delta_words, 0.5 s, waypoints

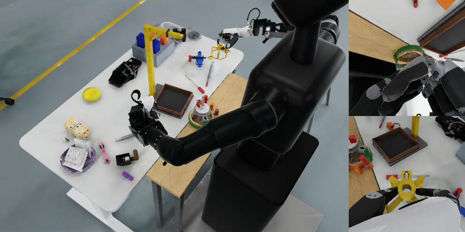R 236 940 1199, -69 60 -40, -50 0 87, 25, tips -15 121 192, -16 173 200, -26 128 150, -48 134 143, -69 139 137. L -64 985 807, 67 70 25, -24 -11 96, 21, tips 57 134 191, 60 178 201, 60 135 146, 80 139 136, 101 145 128. Camera 1143, 0 78 62, 100 0 0

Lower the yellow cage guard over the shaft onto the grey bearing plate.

R left 36 up 37 near 135 ccw 35 close 25t500500500i500500500 L right 0 open 3t500500500
